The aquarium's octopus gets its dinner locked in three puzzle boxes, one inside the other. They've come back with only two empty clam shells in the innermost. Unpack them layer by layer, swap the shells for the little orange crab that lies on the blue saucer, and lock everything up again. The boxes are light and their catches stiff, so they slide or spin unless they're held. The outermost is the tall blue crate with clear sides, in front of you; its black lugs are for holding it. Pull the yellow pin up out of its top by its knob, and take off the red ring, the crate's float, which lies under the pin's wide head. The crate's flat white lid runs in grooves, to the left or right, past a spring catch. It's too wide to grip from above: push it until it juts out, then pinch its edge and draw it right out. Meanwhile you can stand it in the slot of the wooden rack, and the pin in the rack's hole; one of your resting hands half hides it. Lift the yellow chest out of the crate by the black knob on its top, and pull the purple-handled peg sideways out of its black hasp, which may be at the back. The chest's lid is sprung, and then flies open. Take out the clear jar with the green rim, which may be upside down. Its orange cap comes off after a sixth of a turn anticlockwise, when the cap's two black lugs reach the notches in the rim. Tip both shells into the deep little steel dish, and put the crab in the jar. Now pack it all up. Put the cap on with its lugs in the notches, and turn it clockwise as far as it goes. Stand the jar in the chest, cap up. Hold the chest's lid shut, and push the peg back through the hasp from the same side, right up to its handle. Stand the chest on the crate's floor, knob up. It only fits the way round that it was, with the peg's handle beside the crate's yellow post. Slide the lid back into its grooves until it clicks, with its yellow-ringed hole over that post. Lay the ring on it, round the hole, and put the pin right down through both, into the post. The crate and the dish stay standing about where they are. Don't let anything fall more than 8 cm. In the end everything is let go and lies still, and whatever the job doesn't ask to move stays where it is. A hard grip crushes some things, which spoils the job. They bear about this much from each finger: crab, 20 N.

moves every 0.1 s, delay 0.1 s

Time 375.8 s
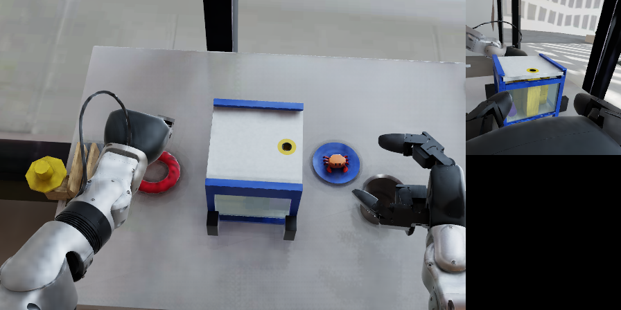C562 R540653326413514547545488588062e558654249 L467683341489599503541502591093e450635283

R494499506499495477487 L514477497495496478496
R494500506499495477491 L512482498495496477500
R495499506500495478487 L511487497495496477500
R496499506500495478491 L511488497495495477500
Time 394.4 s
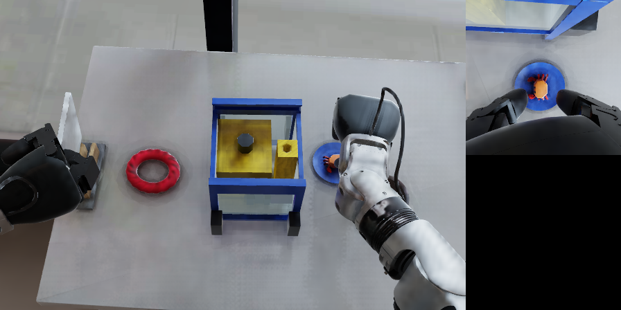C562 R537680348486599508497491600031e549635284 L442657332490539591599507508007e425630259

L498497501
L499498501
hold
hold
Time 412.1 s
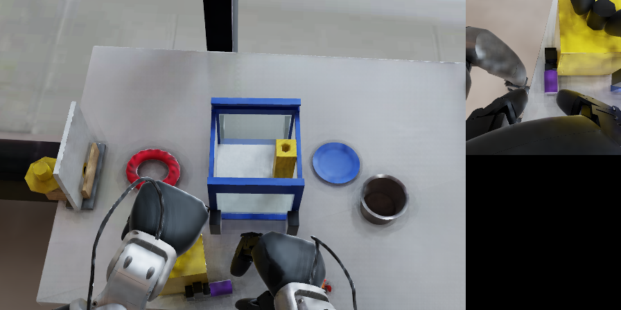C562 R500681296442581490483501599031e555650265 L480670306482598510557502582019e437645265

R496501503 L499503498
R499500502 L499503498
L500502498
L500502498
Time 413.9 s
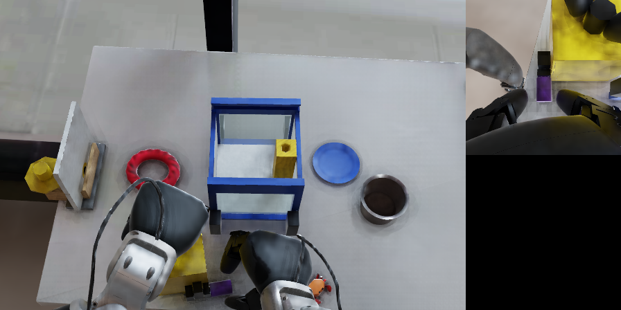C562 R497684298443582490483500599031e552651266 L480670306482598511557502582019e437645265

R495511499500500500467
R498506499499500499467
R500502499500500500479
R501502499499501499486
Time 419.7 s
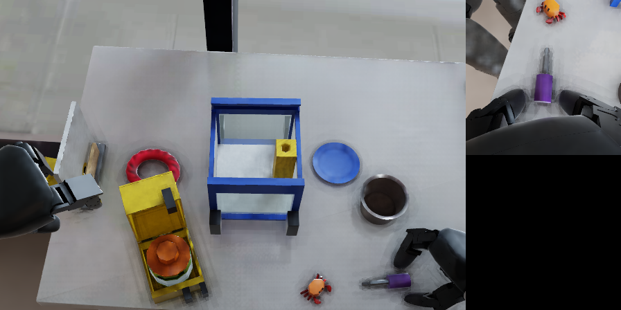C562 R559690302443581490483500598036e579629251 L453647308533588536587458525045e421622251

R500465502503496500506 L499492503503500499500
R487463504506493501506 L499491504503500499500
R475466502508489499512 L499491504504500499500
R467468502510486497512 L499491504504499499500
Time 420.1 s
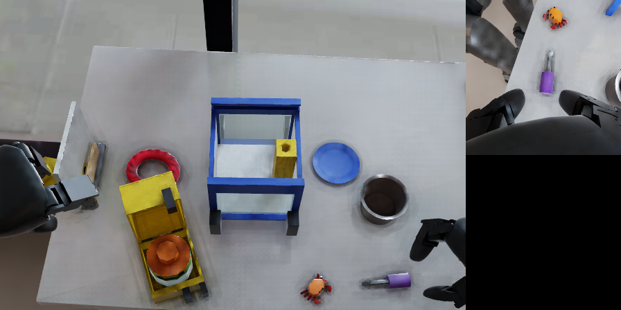C562 R559678301448585490476497597038e582621249 L453646308534587535587457523045e421623252

R472479501508489497510 L500493503503499499500
R472480501509488496512 L500494503
R469477501510486495511 L500496501
R474480501508488496509 L500497501
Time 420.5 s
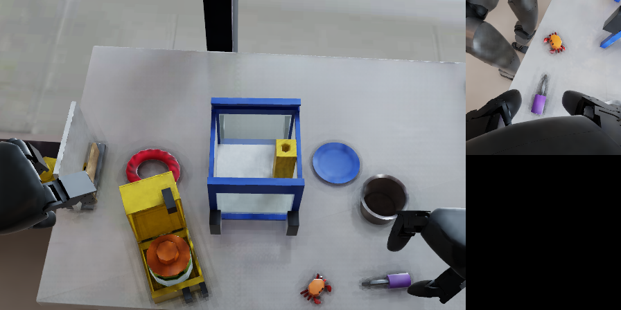C562 R550671301454588491461490592045e582616249 L452645308534586538587456522045e421622252

R472481501509487496511
R468480502511485494510
R462479503512482493512
R461482503512482492510
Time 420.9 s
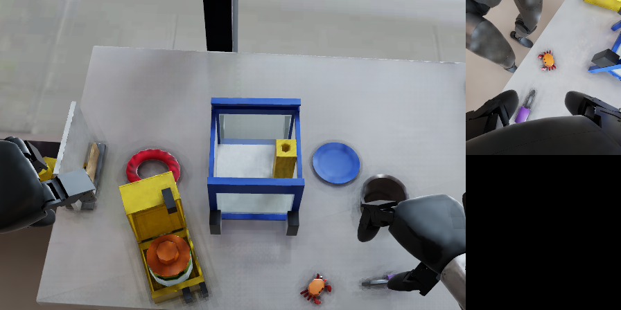C562 R541665302461592493448484584051e582615251 L452644308534586538587455522045e421622252

R461486504512482492511
R462488504512481492510
R463491505512481492511
R463494505512481491510
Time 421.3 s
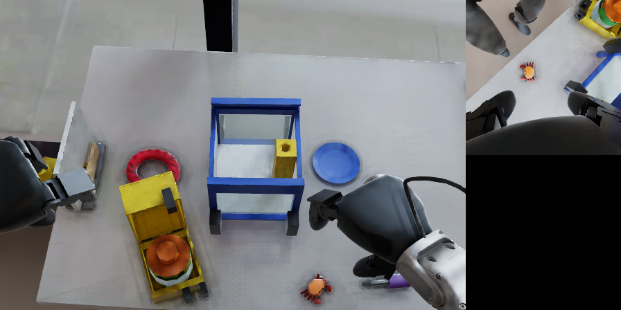C562 R528660304470595499429478567057e580620256 L453644308534586538587455522045e421622252

R463496505512482491510
R463496505512482491509
R464496505512482491509
R464496506512482491508
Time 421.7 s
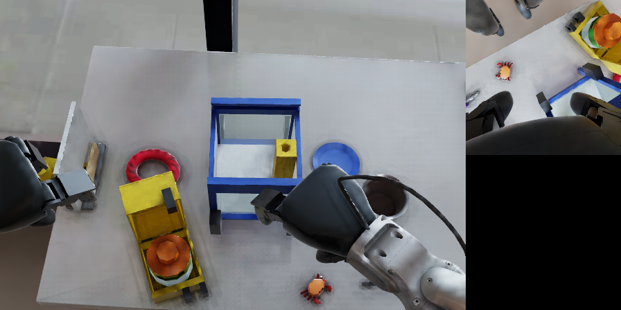C562 R515658306479597508414478547062e575626266 L453644308534586538587455522045e421622252

R464497506512481491509
R464497506512481491508
R464497506512481491509
R464496506512482491508
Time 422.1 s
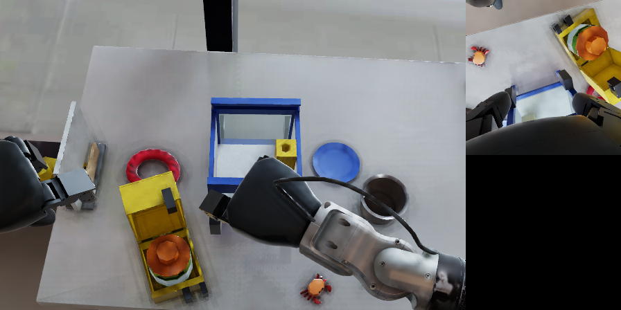C562 R502657309486597518405482524067e567628276 L453644308534586538587455522045e421622252

R464496506512482491509
R467497505511483491508
R476497504508487494507
R481497503506489495508
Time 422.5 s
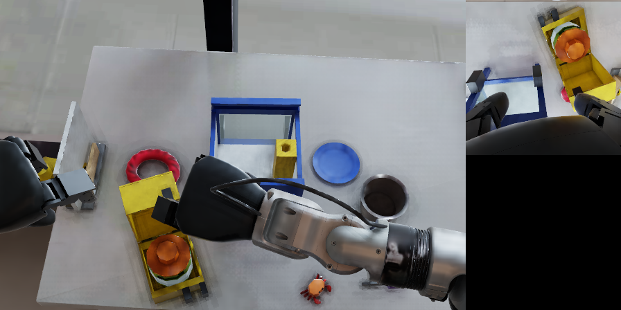C562 R491656311491595529401490503070e558627284 L452644308534586538587455522045e421622252

R481496502506490496507
R480495502506490497507
R484495502505492497506
R487495501504493498505
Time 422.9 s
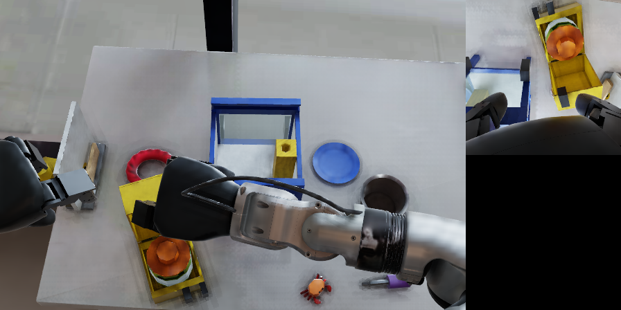C562 R485656312493594533400496493073e553625287 L452644308534586538587455522045e421622252

R487495500504494499506
R487495500504494499506
R487494500504493499505
R487494500504493499505
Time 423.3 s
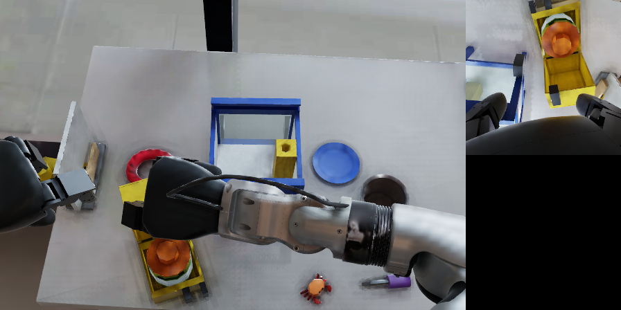C562 R483656313494593536401499487074e550624288 L452644308534586538587455522045e421622252

R489495499504494499505
R492495498503496500505
R494495498502497500505
R494494498501497501505
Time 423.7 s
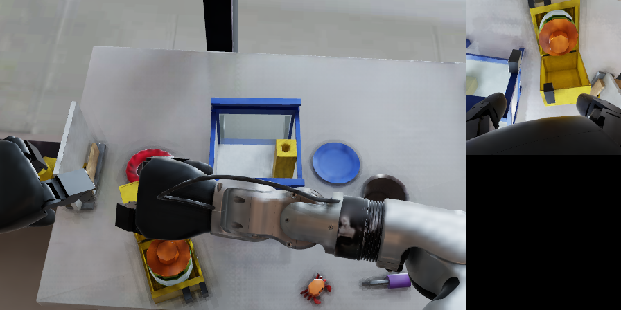C562 R481656313494592538401501484075e548623289 L452644308534586538587455522045e421622252

R494494498
R494494498
R496496498
R497497499
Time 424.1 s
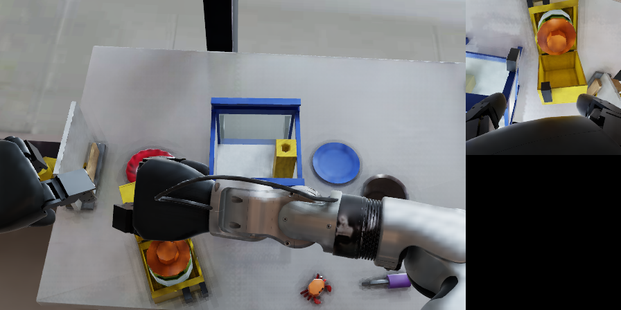C562 R480655313494592539402501482075e548623289 L452644308534586538587455522045e421622252

R498498499
R499498499
R499499500
hold
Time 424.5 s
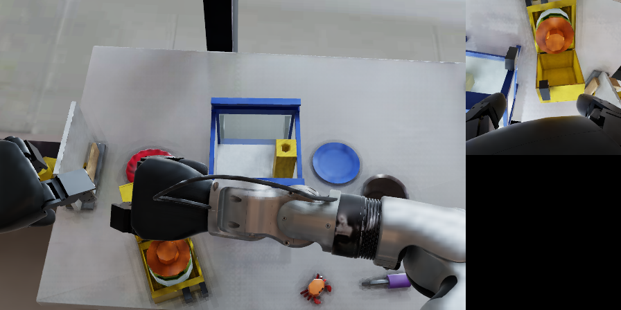C562 R480654313493592539402500482075e548623289 L453644308534586538587455522045e421622252

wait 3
R507499499496503505500 L492501499501498505500
R514497498492504509500 L484501498502495511500
R519495496488506514505 L482506498503493516500
R519494495486506516505 L486509499504492518500
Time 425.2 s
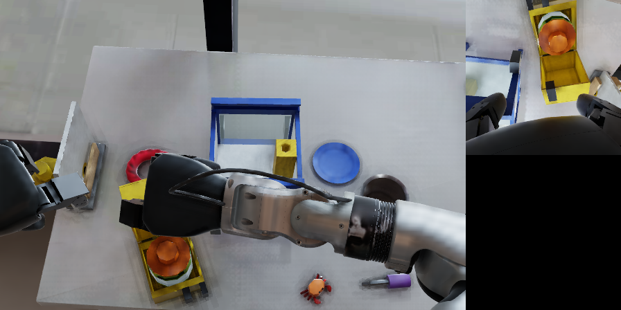C562 R483654313488593534401493486075e552624288 L449646307526589538589463526045e421620250

R520494493485506517505 L493514500505492519500
R520492493485505518505 L496516500506491521500
R520492493485505518505 L502519501506492520500
R519492493485505518505 L506520502506492520500
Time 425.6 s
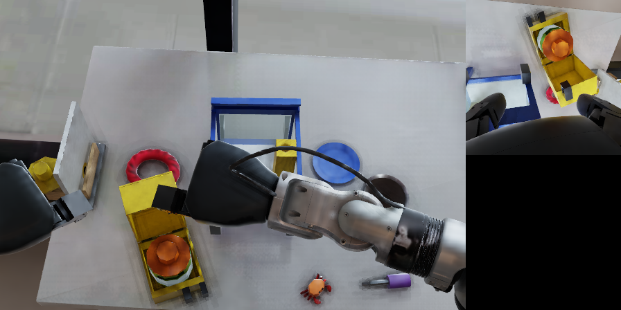C562 R491653312472594519404472498076e561626282 L446652305501591541592483535045e420618245

R519493493485506517505 L509519502505493516500
R520493493485506517505 L510522499503494513500
R520493493485505518505 L506515498502497508500
R520493493485505518505 L502507499501499505500
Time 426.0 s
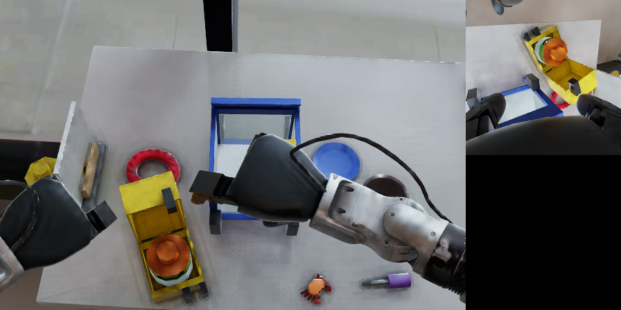C562 R499651310454589505412454513076e568626276 L450659306483588544591497542045e420622244

R521493494485506518505 L499503499
R522494495485507517505 L500502499
R521494495485506517505
R521494495485506518505
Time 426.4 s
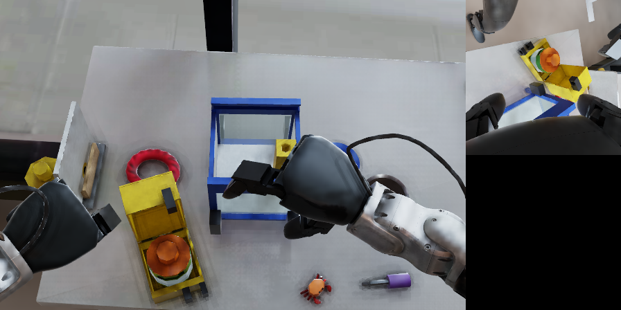C562 R507649309437578495425441529077e573626269 L450660306480587544591499542045e421623244

R520496495485506518505
R519497495484507518505
R517498496484507517505
R517500496484507517505
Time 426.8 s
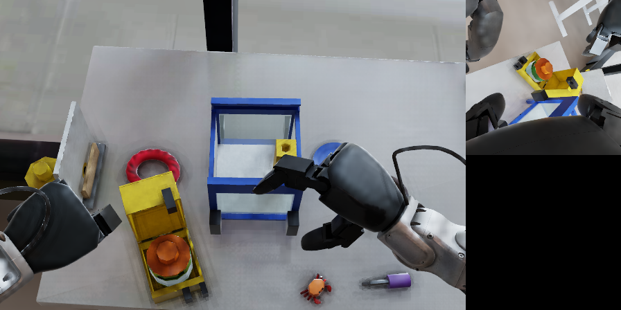C562 R514647307420559487443434548077e576627264 L450660306479587545591500542045e421623244

R515501496485507517505
R514503495485507517505
R512505495484507517505
R510507495484507517505
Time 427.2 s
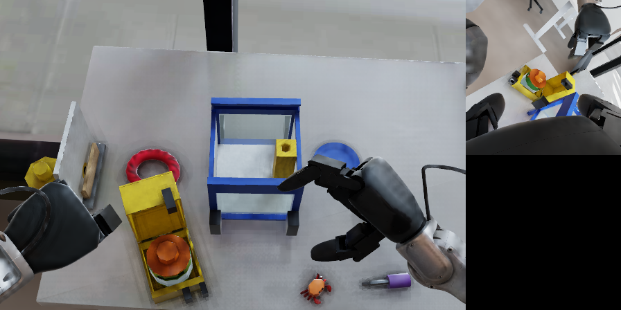C562 R518648306409539486462434564078e577629261 L450660306479587545591500542045e421623244

R508508495484507517505
R507509494484507517505
R506510494484507517505
R505511494484507517505
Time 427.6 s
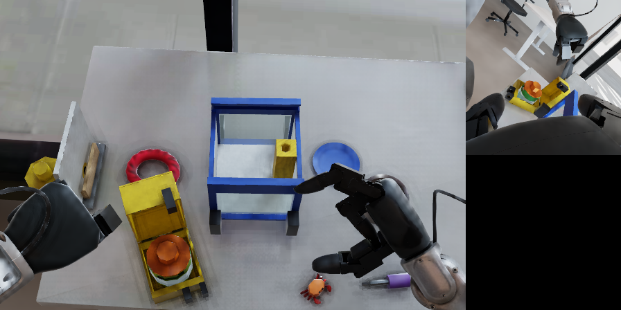C562 R520650305403520488479440577078e576632258 L450660306479587545591500542045e421623244

R505511494483506517505
R505512494483506517505
R505512493483506516505
R505512493483506516505
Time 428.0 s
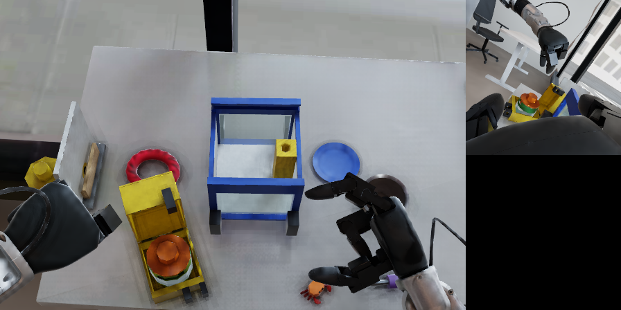C562 R522652304400497495497452588079e575636255 L450660306479587545591500542045e421623244

R505512492483506516505
R504512492484506517505
R504512492484506517505
R503511492485505516505
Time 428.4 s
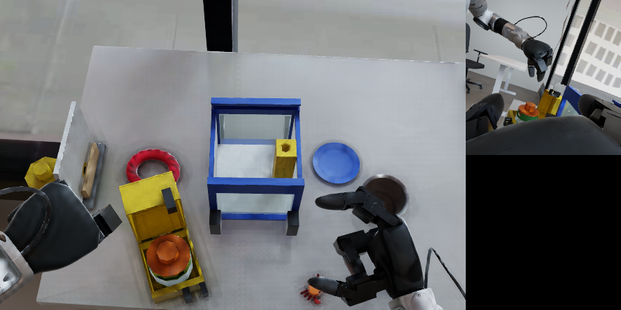C562 R523655303404475508515472595079e574640252 L450660306479587545591500542045e421623244

R502509493488503511500
R501508492489503511505
R501509492488503512500
R500509492489503510500
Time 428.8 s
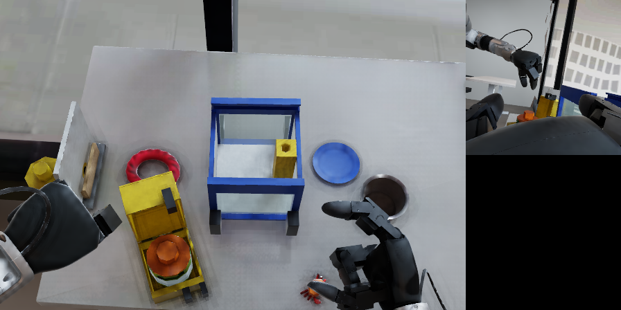C562 R525657302408465516522485596080e573642250 L450660306479587545591500542045e421623244

R500508492490502509500
R500507492491501508500
R499506492493500506500
R498505493495499503500
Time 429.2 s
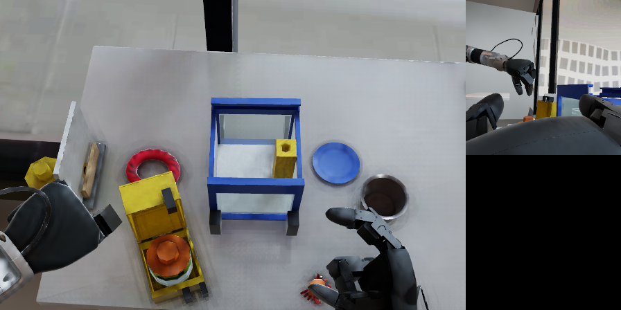C562 R526659302413457524528497596080e572643248 L450660306479587545591500542045e421623244

R497504493497499502500
R497504493497499501500
R497504493497498501500
R497504493498498500500
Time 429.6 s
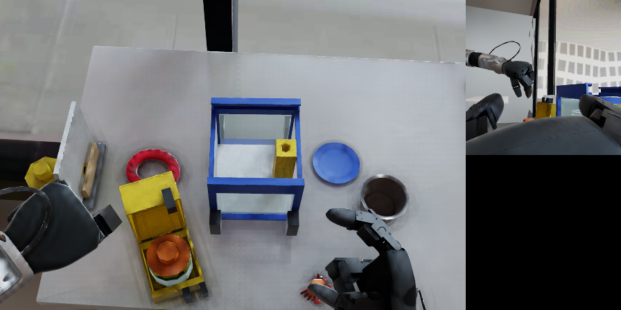C562 R526659301414456525528499596080e572643248 L450660306479587545591500542045e421623244

R498503495
R499502497
R500501498
hold
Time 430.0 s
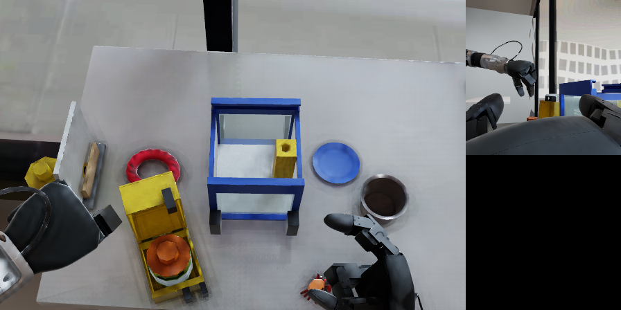C562 R525660300413456525527500596080e572643247 L450660306479587545591500542045e421624244

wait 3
R498499500 L514505500
R497497501499500501500 L528510499500501500500
R497497501 L524509499
R497499500 L524510498500502501500
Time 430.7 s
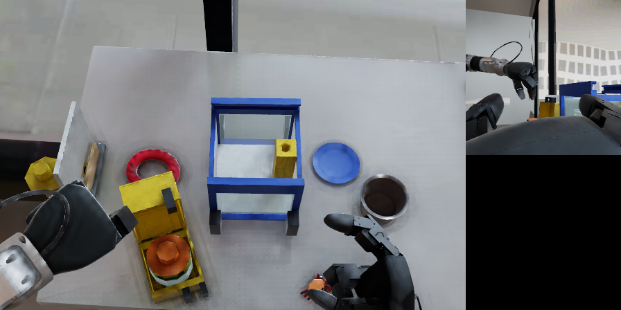C562 R525659300414456525527501596080e572643247 L456662306481587545591499542045e422628245

L529512498
L526509499
L526510498500502502500
L530512498500503502500
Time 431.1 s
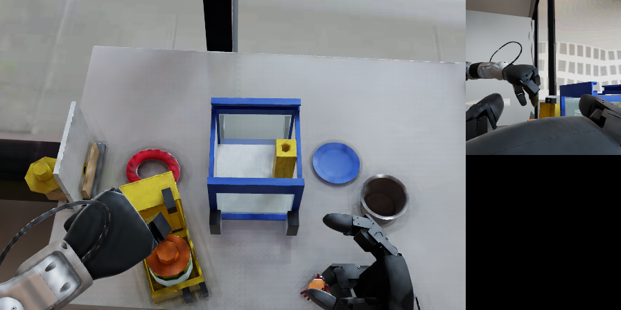C562 R525659300414456525527502596080e572643247 L465665306481587545591499541045e425636248

L527509498500503501500
L521510498
L521511499
L518513499
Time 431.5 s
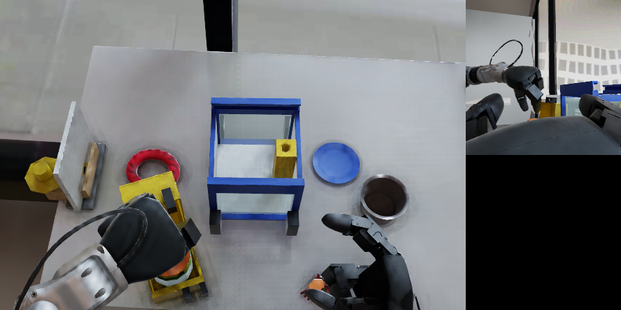C562 R525659300414456525527501596080e572643247 L474669306482587545592499539045e429642251

L510515499501502501500
L503516500
L503517500
L502511499500501500460
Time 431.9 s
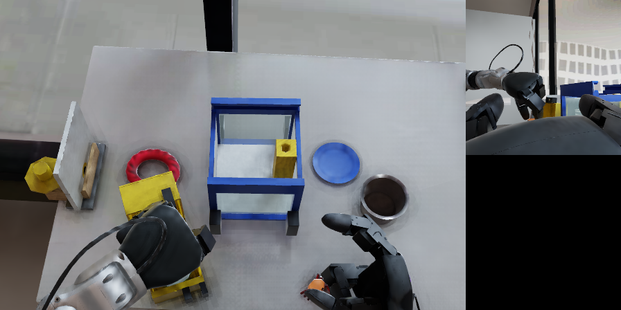C562 R524659300414456525527501596080e572643247 L477675306481587546592500538045e432646252

L503505499500501500460
L503501499500501500466
L503501498500501500480
L503501498500501500480
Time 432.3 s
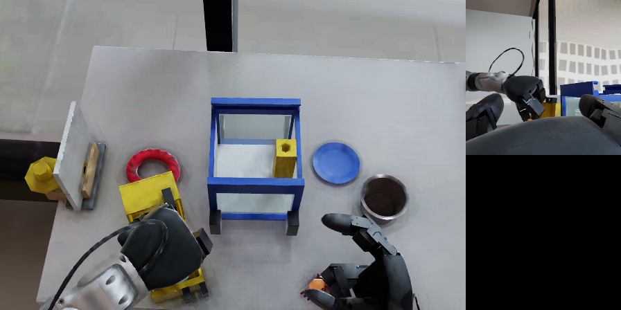C562 R524659300414456525527501596080e572643247 L477676306481587546592500538025e433646252

L503501498500502500480
L502488498
L502476498
L502464499
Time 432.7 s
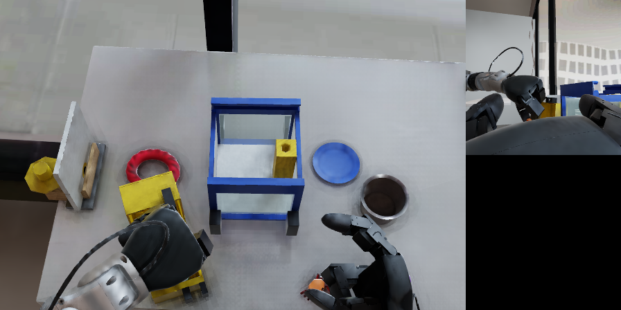C562 R524659300414456525527501596080e572643247 L477675305480587546593502537025e432646252

L502457502
L505461499502502496490
L509466498502505494490
L515472496502511490490
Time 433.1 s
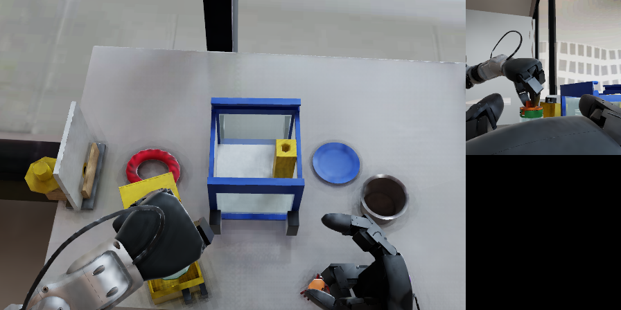C562 R524659300414456525527501596080e572643247 L478663305483587546594500535025e430642255

L520475495503515487490
L523477493503517485490e501500504
L525476493504517484490e503502505
L524477495504518484490
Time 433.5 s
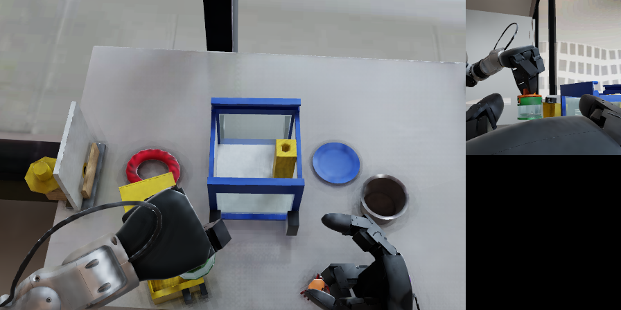C562 R524659300414456525527501596080e572643247 L485655302504587549597485518025e430640257

L523479496504518484490
L524481497503518484490
L524482498503517484490
L524486500502518484490
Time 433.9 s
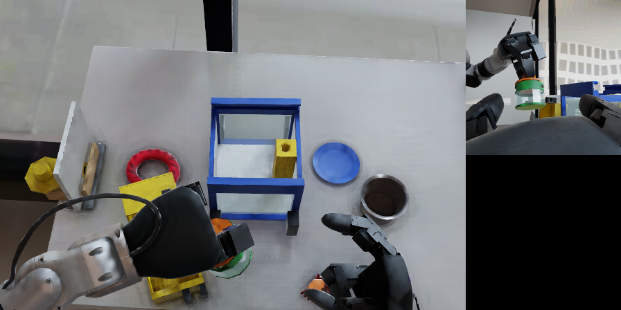C562 R524659300414456525527501596080e572643247 L494649301530581549594467496025e432641260

L523488500502518485490
L523490502502518485490
L521491503502516486490
L514494504502511490490
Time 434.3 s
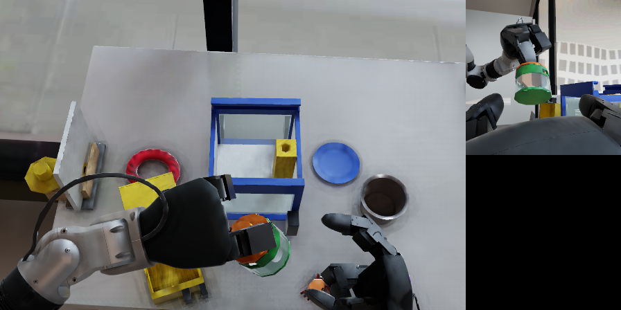C562 R524659300414456525527501596080e572643247 L503645301555572542584451475025e436642266

L511495503501509492490
L511494503502508492490
L511493503502508493490
L509494504502507494490
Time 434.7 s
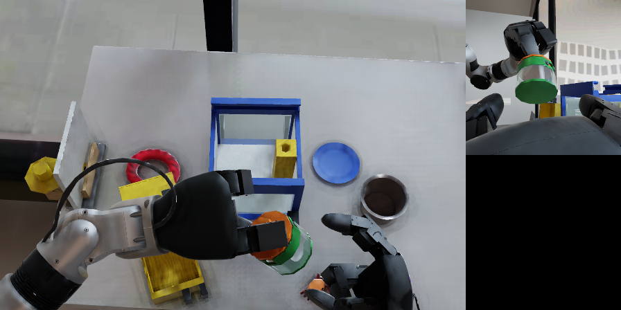C562 R524659300414456525527501596080e572643247 L507645302566566536575444465025e440643270

L506495503501505495490
L506494503501505495490
L507493503502505494490
L508492503502506493490
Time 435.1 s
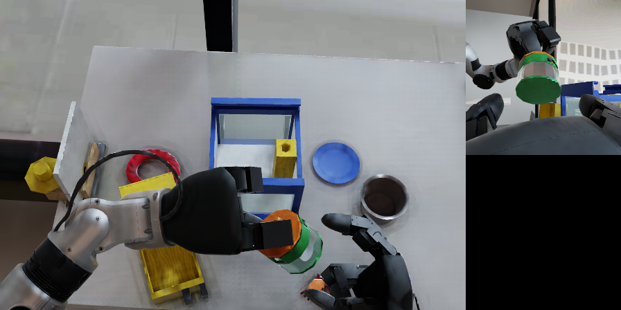C562 R524659300414456525527501596080e572643247 L510644303572563531570441459025e442643273

L505494502501504495490
L502495502501502497490
L501494501
L501493501
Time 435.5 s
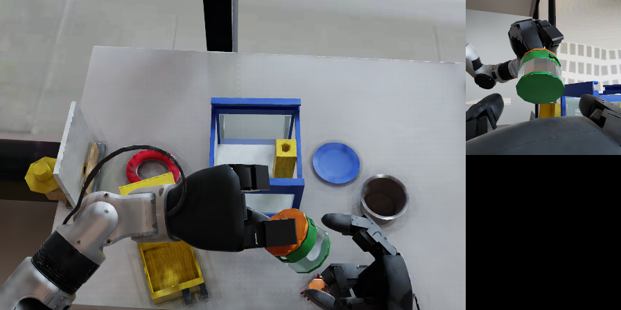C562 R524659300414456525527501596080e572643247 L511644303575560528566439457025e444643274

L501493501
L501493501
L501494501
L500495501
L500496501
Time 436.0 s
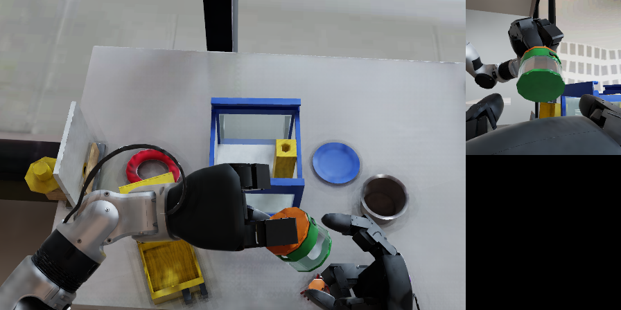C562 R524659300414456525527501596080e572643247 L512644303575559528565438456025e444642275

L500497501
L500498501
hold
hold
